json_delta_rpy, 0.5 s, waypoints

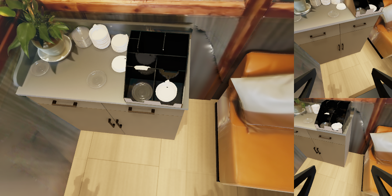R 509 -332 215, 87 23 -43, 25 -97 0, 99. L 481 265 191, 77 -28 -57, -34 -94 0, 99. Base. Camera 576 -164 773, 39 10 -92, 10 -99 -7

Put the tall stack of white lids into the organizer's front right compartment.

{"right": {"position": {"x": 0.0, "y": 0.1, "z": -0.1}}, "left": {"position": {"x": 0.1, "y": 0.0, "z": -0.3}}, "base": {"forward": 24.1, "left": -3.9, "turn_left": -0.1}}
